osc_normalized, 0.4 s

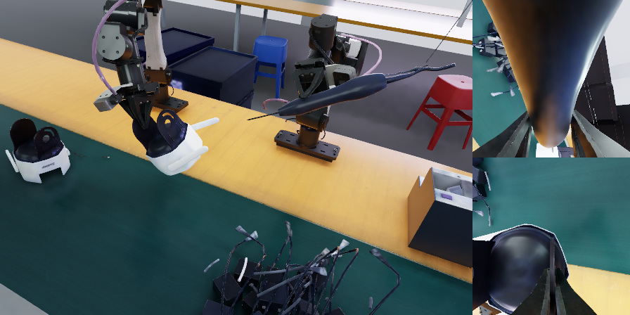R 363 -47 182, 24 38 -89, -2 -92 -40, 3. L 225 294 276, 96 14 -25, 28 -31 91, 35. Camera 881 421 580, -75 -32 -58, -44 90 7

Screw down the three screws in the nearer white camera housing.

[-0.048, 0.044, -0.013, 0.241, 0.354, -0.188, 1.00, 0.000, 0.000, 0.000, 0.000, 0.000, 0.000, 1.00]
